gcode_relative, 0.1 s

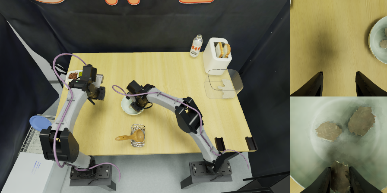R 361 68 49, 19 20 -96, 73 -68 0, 21. L 357 271 205, 42 -5 -90, -12 -99 0, 38. Camera -161 42 1002, 53 -2 -85, -3 -100 1

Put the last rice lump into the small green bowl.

T1 G91 G1 X0.0 Y-0.3 Z-4.3 A0.0 B0.0 C0.0 S17.1
T2 G91 G1 X0.0 Y0.0 Z0.0 A0.0 B0.0 C0.0 S38.0
